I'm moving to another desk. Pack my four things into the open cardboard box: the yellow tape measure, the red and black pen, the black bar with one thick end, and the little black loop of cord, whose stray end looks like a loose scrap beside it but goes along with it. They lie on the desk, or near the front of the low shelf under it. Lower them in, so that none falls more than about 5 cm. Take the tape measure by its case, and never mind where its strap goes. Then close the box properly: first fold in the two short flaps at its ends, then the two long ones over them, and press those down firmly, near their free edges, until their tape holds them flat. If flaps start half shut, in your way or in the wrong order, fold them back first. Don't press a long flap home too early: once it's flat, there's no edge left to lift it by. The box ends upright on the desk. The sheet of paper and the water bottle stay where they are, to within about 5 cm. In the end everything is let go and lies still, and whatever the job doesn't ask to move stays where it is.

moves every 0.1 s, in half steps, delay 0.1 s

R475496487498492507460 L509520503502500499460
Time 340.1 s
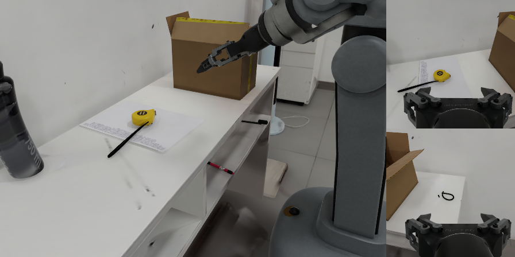C527 R597558586423560520526500597102e719515510 L511555435440558555568500574102e643506364

R449490472496482514460 L521538506502502499460
R412482451496474520460e493518563 L538572507501500497460e520470496
R390476439497472522460e486528578 L550590511501500496460e520468496
R377472425497472518460 L564608515499500492472
R373468421501474515460 L564610517498498494484
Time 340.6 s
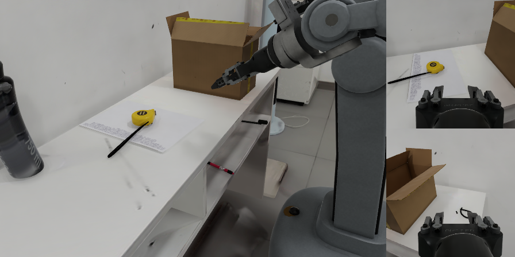C527 R575553574412548502505505600034e715521523 L520571438441557557569499573039e646503364

R370464418501476510466 L566614521498496492500
R370462416501478508479e427554598 L564616523497496490500e497498497
R369464414502478508494e413554600 L555614528495496491500e482510489
R372474409503478503500 L554618531493498492500
R373484413504482501500 L540618539496500493500
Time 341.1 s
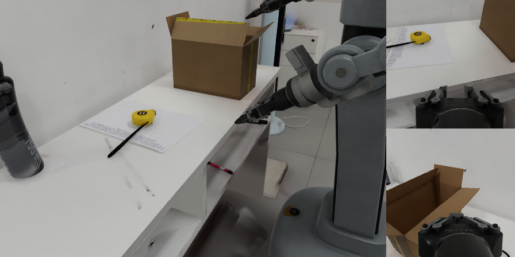C527 R543546554411543487487504599000e695532547 L534599444442563552567499575035e646507367

R371486414506484500500 L526618546496500493500e463560516
R375494414505484496500e368460688 L507616553494500494500e446572515
R384506420508482493500e349448669 L498616558493502492500
R400508438509486495500 L486612561493502492500
R416508449507490496500 L480610561492502494500
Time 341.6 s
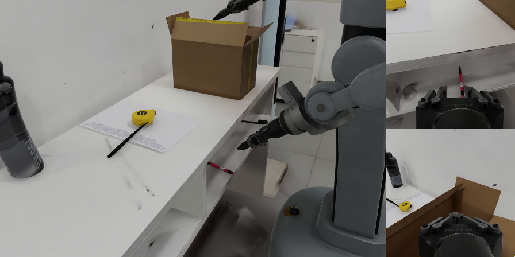C527 R513544534414546478475500597000e665532575 L535627458447569549567499574035e636523374

R441514467503494497500e419480535 L482594554494502496500e434564536
R457518485e447482524 L484584547494500496500e433552526
R470516491 L487566532494502496500
R473506488 L492548528
R479492480e464488512 L497528511
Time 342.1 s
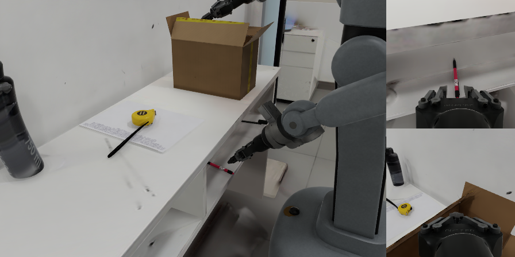C527 R503547528415547476473499596000e648529581 L530644469449572547568500574035e623536381

R482486476e464480518 L502514506e479504494
R482484472 Le478498484
R483486466
R481492462e461492504
R482498464e459484511
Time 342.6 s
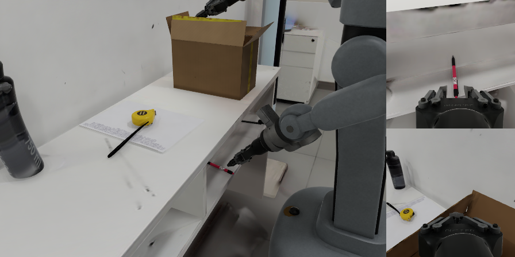C527 R498544521415547476473500596000e640528581 L531646470449572547568499574035e620537381

R481504468
R481508466 Le483498487
R481514466 Le480498485
R483518468e465484507
R485524473e465474516
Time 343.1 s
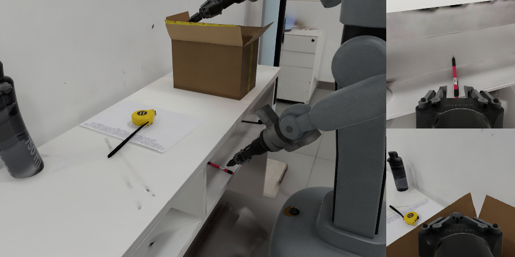C527 R493546513415547476473500596000e632527581 L530646470449572547568500574035e618536380

R487526479
R492520490
R498508492e492494502
Re496492506
hold
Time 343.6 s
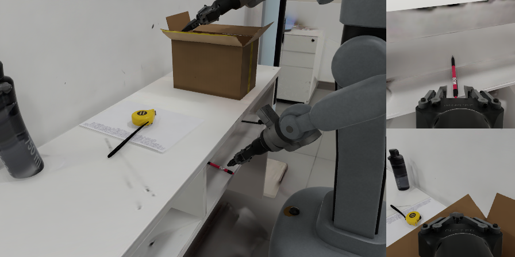C527 R492549510415547476472499596000e629524583 L531646470449572547568499574035e618537380

hold
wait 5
R525494511496498501540 L489514510500496500500
R551486521492498502540 L478528522500492500500
R591480535489496504535 L472538530500492500500
R618472539485494507515e629438561 L473544528499494498500
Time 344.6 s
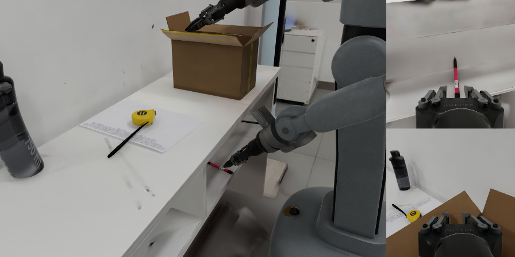C527 R504546516414543472471505596040e644517589 L526651474447572545564500576035e614540385

R636476550485494507500e654418559 L476538518e463522527
R642478548487494504500 L484530516e463514514
R646484547486494502500 L492520509
R644484548487494504500 L495514504
R646494547486496502500 L499506503
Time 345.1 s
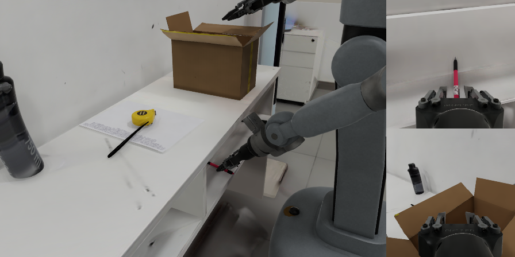C527 R535541528414535463466515593042e674494597 L522657477447572544564500577035e609544389

R647502545487498500500
R647522532491502497500 L504502501e484498490
R648540521494506494500 L504502501e482498489
R629576508498512486500
R607602505500516481500
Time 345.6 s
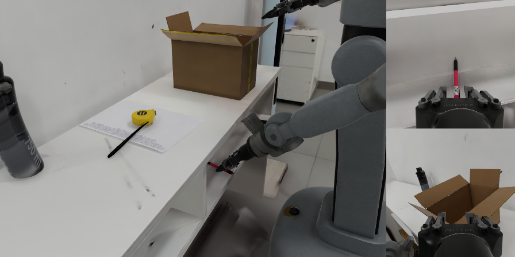C527 R569547537412533465471521593042e692466596 L522657477447572544564500577035e607544389

R579626504501520477500
R559642514504524473500
R542646514506526473500
R534648514506526473500 Le482498491
R524648515506524473500 Le482498489
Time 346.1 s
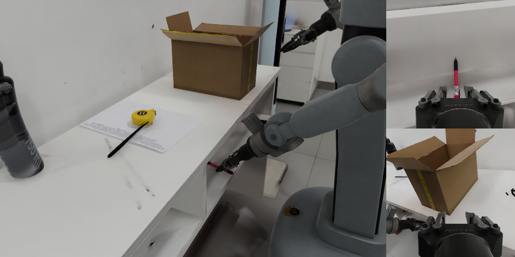C527 R583581542416553486497520598042e692477595 L522657477447572544563499577035e607544388

R519650521508524472500e513614462
R509648527508524474500e515620451
R502646533508526474500
R490644539508524474500
R478642541509522476500
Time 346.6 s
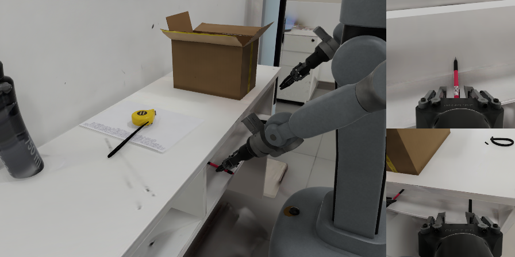C527 R585619549432573507522511597042e691504586 L522657477447572544564499577035e605543387

R473626545510520480500e472604440
R475612540509518482500e472592440
R483586531506514485500 Le485498494
R488564523505510488500 Le485498492
R490530516503504495500
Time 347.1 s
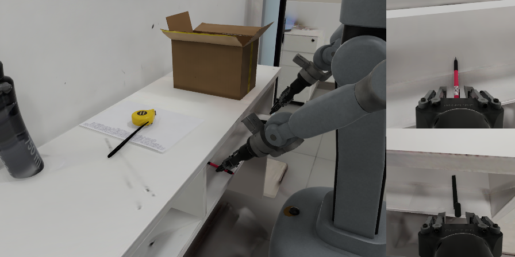C527 R581644557445581521536500593042e684523576 L522657477447572544564499577035e604543387

R493510504
hold
hold
hold
hold
R485520505499496498500 L500500500500498500465
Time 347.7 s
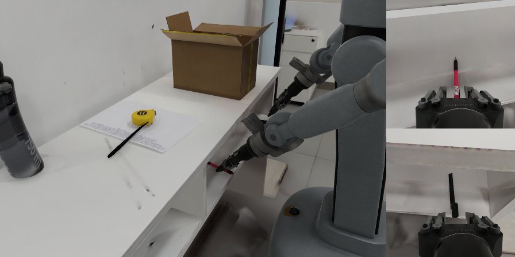C527 R580645558446581521536500593042e682526574 L522657477447572544564499577035e604543386

R473542513498490494500 L500498500500498500465
R468550519499492496500 L499498498500498500476
R473548519501496497500 L498498501500500500493
R482538508 L498498501500500500493
R485528505 L498498501500500500493
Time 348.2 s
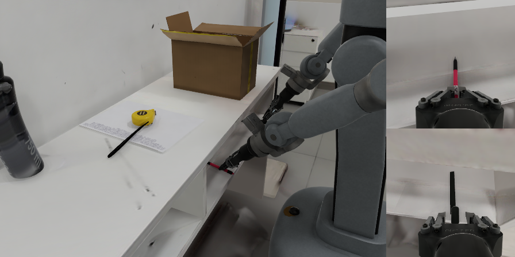C527 R573655561447583518531500595042e676530573 L522657477447573544563499578008e604543386

R492514502
R498506501
hold
hold
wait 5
R500500500500498500460 L515482493501506497493
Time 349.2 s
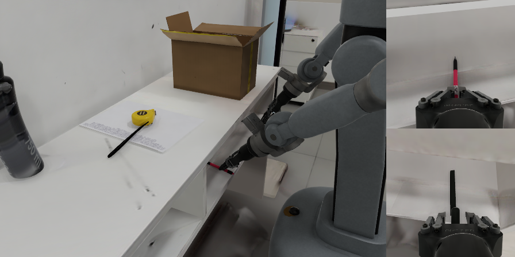C527 R573657561447583518531499595042e674532572 L522657477447573544563499578008e603541383

R500500500500498500460 L529464486500514494493
R501500502499500498470 L554436472500524487493
R501500504499500498484 L570412469503530482493
R501500502500500500484 L579392464504536480493
R501500502500500500484 L586384466506540479493
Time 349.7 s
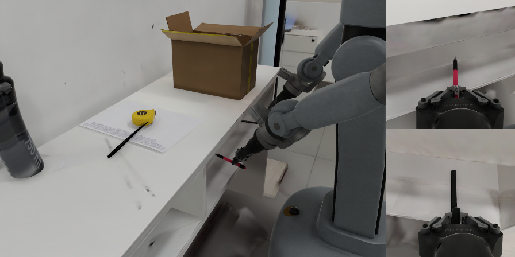C527 R572657561447583517530500595017e674532572 L537641469468579553578490562008e600528366

L585380464506540479493
L585378464506538479493e456388417
L573370472508534480493e456384430
L562364476511528482493
L532356489517520486493
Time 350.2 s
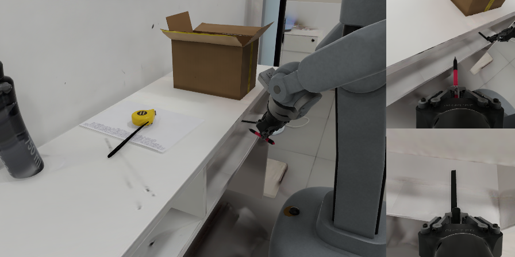C527 R572657561447583517530500595017e674532572 L556611459501578563589471535008e590501346

L513350500522514489493
L492350509522506491493
L485354511520502491493
L475354519521498493493
L468358525521496493493
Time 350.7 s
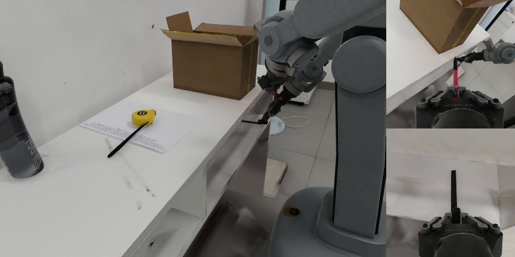C527 R572657561447583517530500595017e674532572 L554573461511564576587456524008e585480339

L463366542516496493493
L457372556512496492493
L453396587500496494493e398492510
L449426609487494494493e322462529
L459464619475494495493
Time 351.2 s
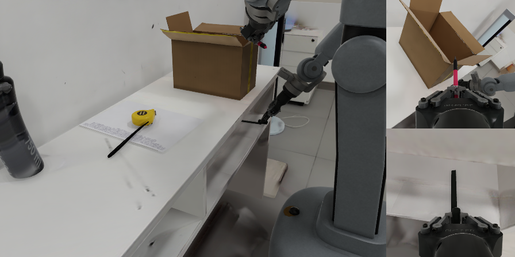C527 R572657561447583517530500595017e674532572 L542545479512560579580447528009e574474344

L460492616468490500493
L472510589472490503493
L476516562478492503493
L487512530488494502493
L490504509
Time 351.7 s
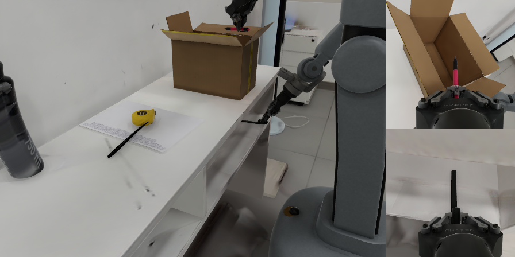C527 R572657561447583517530500595017e674532572 L535546499505575566578455545009e534454364

hold
hold
hold
R515484493496496501490 L491508518494496502493
R529466484494490500490 L482514535489490504493
R556438471487480500490 L476528561480484509493
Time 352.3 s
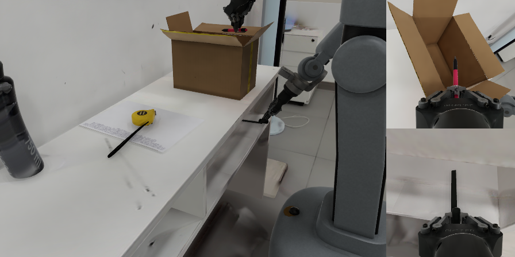C527 R575654561447583514528501596017e677526575 L534547503502578563576458550009e527450376

R569420454484472501490 L472546574474478511493
R589406452482468502490 L479564583472476511493
R593398444480468502490 L479576583473474513493
R592392447478468503490e555376545 L482580573477476512493
R588388446477468506490e544374538 L481578565480478511493
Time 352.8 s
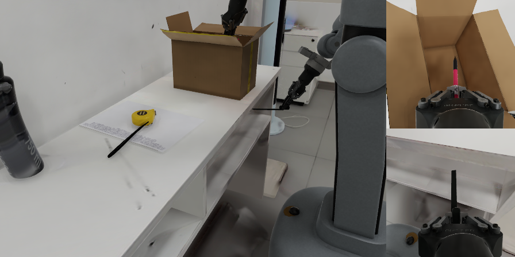C527 R598629548446582482499521598017e689498589 L528566523481590539564482575008e511449420

R571378460478476509490 L474582550484478509493e490576613
R559370468477482512490 L475584546488480508493e498586591
R520362483475496514490 L472584530493480504493
R488362502475508514490 L475576525495484504493
R454364515473518515490 L473562515497488505493
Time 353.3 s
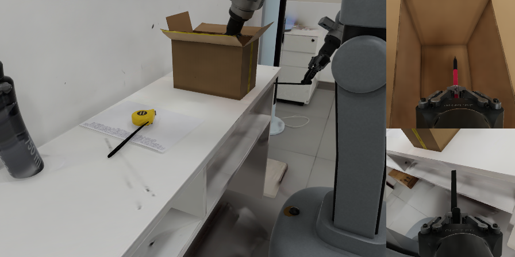C527 R605600544439570463490539592017e693471596 L524584531471592528553491584008e510462442

R438370524475524514490 L481552513499490503493
R423376529479528513490 L487536506499494503493
R416378527478528511490 L490524508
R409380523477528512490 L495512504
R404382521478526511490e487450498 L496504501
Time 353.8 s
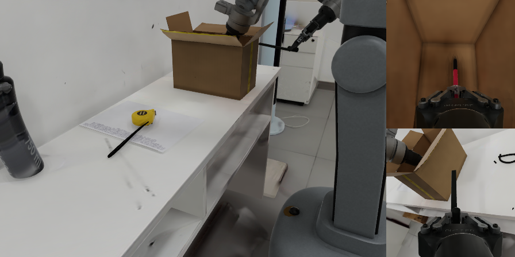C527 R584567554422555469510559580017e690454597 L521593532468591525549493587008e511468447

R399390506480522509490e491472499
R394396492480518509490
R389414477482518508490
R386428468484516507490
R407454459485514507490
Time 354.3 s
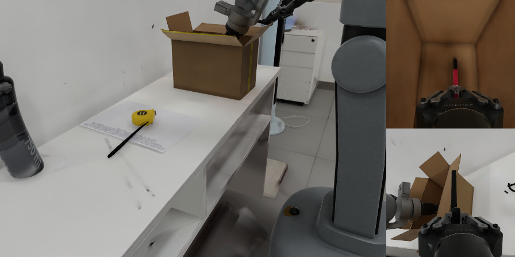C527 R561548553416548476521571568017e691456596 L521593532468591525549493587008e511468447

R427472465489514506490
R463488476492506502490
R485488486
R497496497
hold
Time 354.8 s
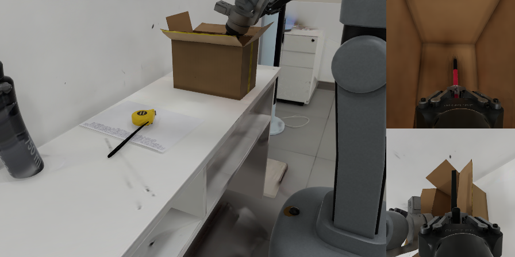C527 R552545549413545478522574563017e692471596 L521593532468591525549493587008e511468447

hold
L500500500500498500533
L500500500500498500533
L500500500500500500528
L500500500500500500510
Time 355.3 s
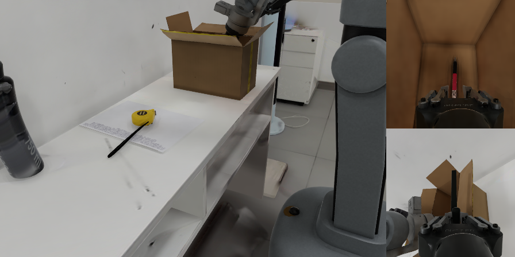C527 R552545549413545478522574563017e692471596 L521593532468591525549493587039e511468447

hold
hold
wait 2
L497474499498506501500
L494450496497510503500
R497500497 L488412495496516506500
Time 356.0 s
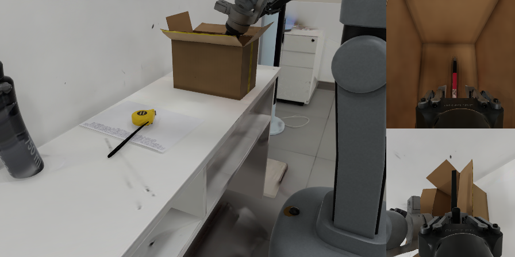C527 R552545549413545478522574563017e692473596 L520588532468591525552494585040e511464445

R494502494501498497490 L489394493492522507500
R477504482504492492490 L482382491492524509500e495434447
R462504474505488490490 L480386483494526508500e495446434
R441502460508488487490 L471386463496528506500
R431508451515488480490 L460380450497532505500
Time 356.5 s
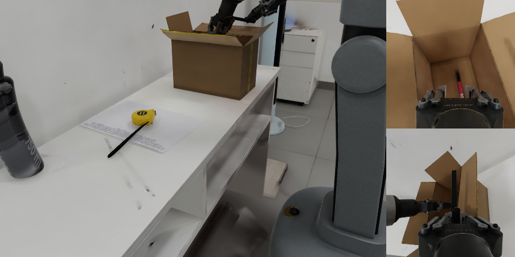C527 R546549544421555475526568568017e685488595 L516561527469591526570504572040e511449431

R423508439518492477490 L445392429496532501500
R426518434521496474490 L440408412495532497500
R435530431525498473490e325626460 L429434397494532496500
R442544437524500471490 L422452391494530496500
R451558447522500472490 L423498386491528492500e562388457
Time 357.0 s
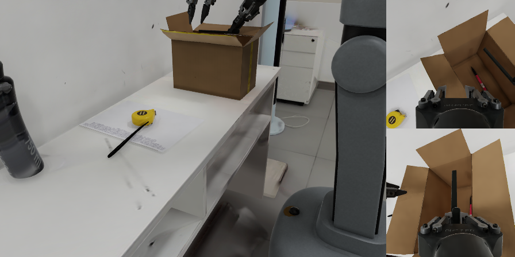C527 R531557531438578488539543581017e653520588 L501542505480593530589504546040e516436402

R457568457524502471490 L414524385488528495500e549408490
R468576473521502474490e381506471 L417564382484526495500
R471578476518502477490e404490483 L418580392484522495500
R480584498517502480490 L431592405484522495500e481516531
R482582497513500483490 L432596408484522495500e478510556
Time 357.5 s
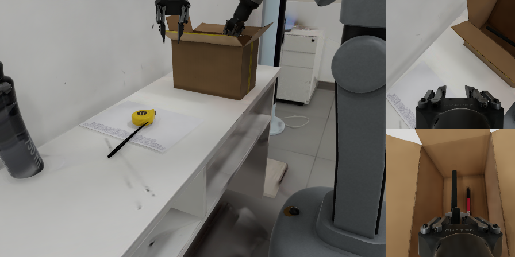C527 R522577524457590505547518586017e624526579 L481558478493597522598503519040e520428401

R490576508510500486490 L434598412482522495500
R490568508509500489490e466486499 L431600411482520497500
R492556507508500491490e466478507 L439590421484518497500
R492544509506500494490 L443580428486516496500e473548553
R495534504503500495490 L454558448489512499500e481538544
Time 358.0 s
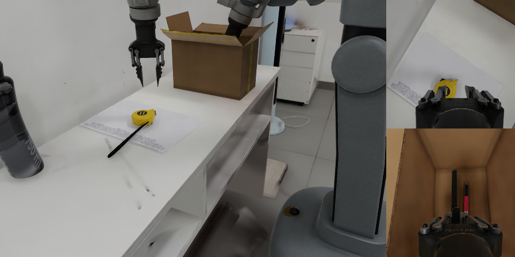C527 R520590525464593510548509587017e616525577 L469580461500599511600500502040e515435412

R497528503503502495490 L463542457490510501500
R500516500e487488504 L483520480496506499500
R502506499e490486509 L494506494
hold
hold
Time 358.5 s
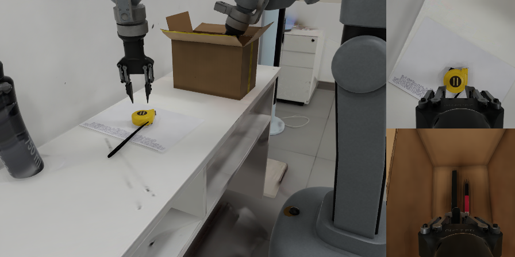C527 R520593526466593512549507587017e614524576 L465585455500600506600500498040e512440417

hold
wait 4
R500500500500500500524 L500500500500500500540
R500500500500500500524 L500500500500500500540
R500500500500500500521 L500500500500500500539
R500500500500500500507 L500500500500500500520
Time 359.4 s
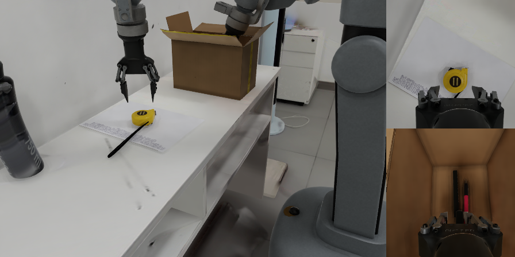C527 R520594526466593512549507587039e614524577 L465585455500600506600500498080e512440417

L500500500500500500509
hold
hold
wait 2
R499476504501492502500
R498450507503484501500
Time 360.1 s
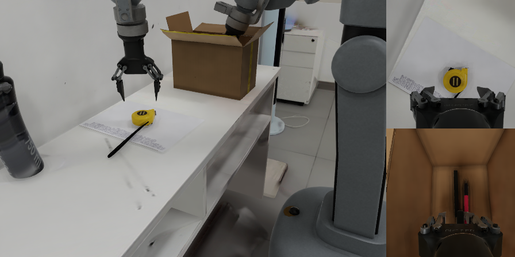C527 R520593526466593511547507588040e613521579 L465585455500600506600500498088e512440417

R494414513504474501500 L500514500
R489390512506470500500e470420550 L501526502500496500500
R488378523509468501500e473402559 L503550503
R492378532511464501500 L504564505500494500500
R507382553507458502500 L504562505
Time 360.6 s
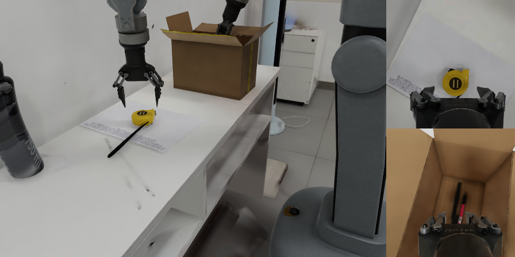C527 R520569529466594506522501598040e612500590 L466594456500600506600500500088e511445419

R512380570504454505500 L499548504
R527400601501454504500e562170593 L496534506
R540416634505454503500e578126540 L497526503
R560446664504450499500e600182497 L498516501
R574458688503446495500e610248475 L497508503
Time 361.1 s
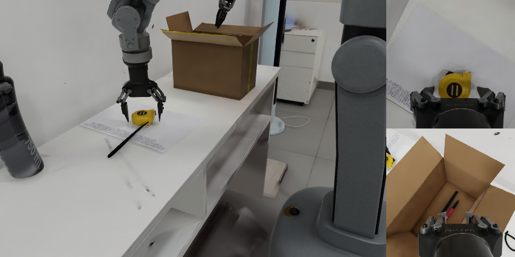C527 R523549544462592491484503599040e620457603 L466602456500600506600500501088e509452422

R585494702502444493500e601344482 L497502503
R592524710503444491500e585412491
R594574697506444487500e543464496
R588612680510446486500e501506502
R571636645510454486500
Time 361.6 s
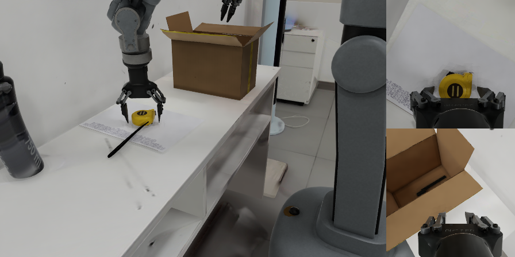C527 R536557578471593479444501583040e629437601 L466602456500600506600500501088e509453422

R543636606510466491500
R521616571509472495500
R520604563509476495500e462570506
R513578546505482496500e475560506
R507556534501488497500
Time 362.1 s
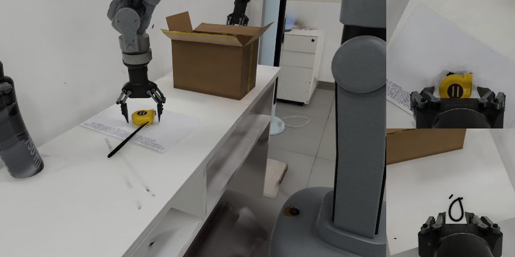C527 R544585596482596478425500566040e621447602 L465602457500600506600500501088e509453422

R500528521502494499500
R497510509
hold
hold
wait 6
R500500500500500500530 L500500500500500500460
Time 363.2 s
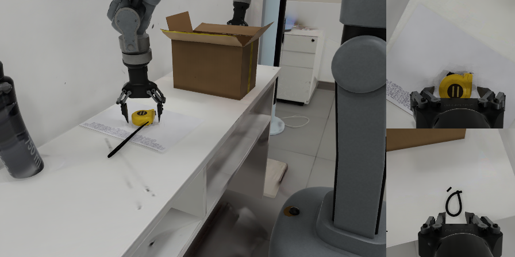C527 R544589599482596479423500564040e619452602 L465602457500600506600500501088e509453422

R500500500500500500530 L500500500500500500460
R500500500500500500522 L500500500500500500460
R500500500500500500506 L501502497500500500460
L501502497500500500460
L501502497500500500460
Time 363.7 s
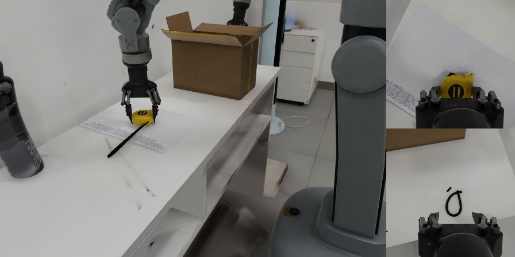C527 R544589599482596479423500564070e619452602 L465602457500600507600500501062e509453422

hold
R499508496
R496514495500502500500
R494538487500504500500
R491556484500506500500
R494558483
